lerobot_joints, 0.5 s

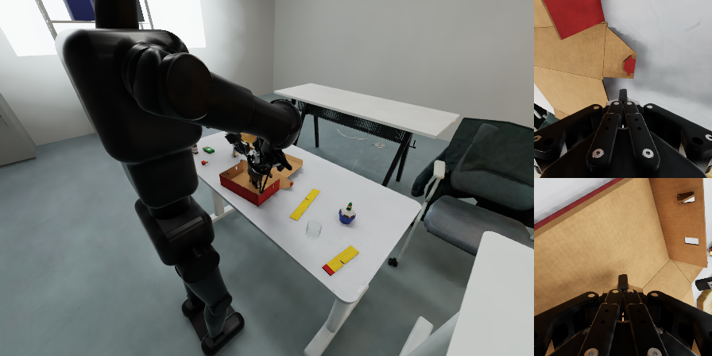R joints 62 0 -24 59 -10 4 -7, 350 35 32, 20 55 -81, 28 76 59, 0. L joints -65 13 49 -34 21 -20 -24, 463 196 39, 35 -45 -82, 1 88 -47, 0. Camera -128 -590 602, 55 60 -58, 74 -67 1
{"right_j1.pos": 62.4, "right_j2.pos": 0.0, "right_j3.pos": -23.8, "right_j4.pos": 58.5, "right_j5.pos": -10.5, "right_j6.pos": 3.8, "right_j7.pos": -6.8, "right_grip.pos": 0, "left_j1.pos": -64.7, "left_j2.pos": 12.9, "left_j3.pos": 49.0, "left_j4.pos": -33.6, "left_j5.pos": 21.1, "left_j6.pos": -19.7, "left_j7.pos": -24.2, "left_grip.pos": 0}

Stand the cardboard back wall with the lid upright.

{"right_j1.pos": 61.1, "right_j2.pos": 1.0, "right_j3.pos": -24.0, "right_j4.pos": 55.9, "right_j5.pos": -11.1, "right_j6.pos": 4.7, "right_j7.pos": -6.2, "right_grip.pos": 0, "left_j1.pos": -62.9, "left_j2.pos": 10.8, "left_j3.pos": 48.3, "left_j4.pos": -30.5, "left_j5.pos": 20.9, "left_j6.pos": -20.2, "left_j7.pos": -23.7, "left_grip.pos": 0}
